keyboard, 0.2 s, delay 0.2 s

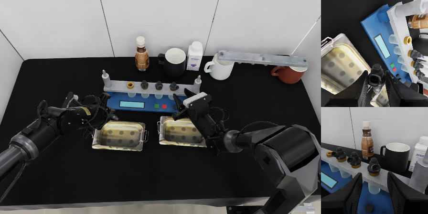R 83 649 415, -47 16 87, 88 1 47, 40. L -157 622 323, 32 81 50, 49 -59 64, 27. Camera 755, 1 87 49, 100 -2 0

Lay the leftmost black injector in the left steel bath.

R> x1 L> a3 f9 s5 k7 q4 l2 x27
